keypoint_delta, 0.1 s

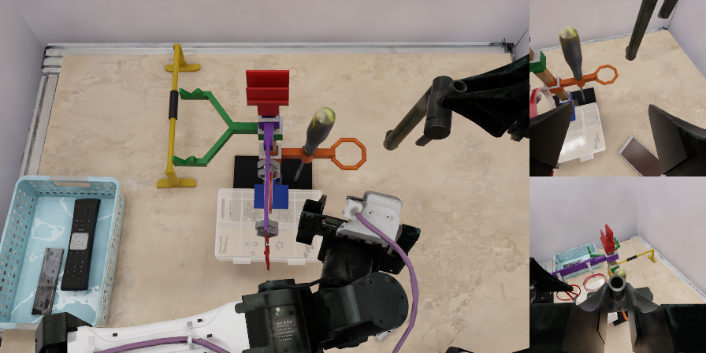R 232 516 337, -93 -7 37, 37 11 92, 19. L 116 645 229, 26 18 95, 96 1 -27, 88. Camera 983, -2 92 40, 100 2 0

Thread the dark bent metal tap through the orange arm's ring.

R496484489509493523496486488 L499498500504499498496500501
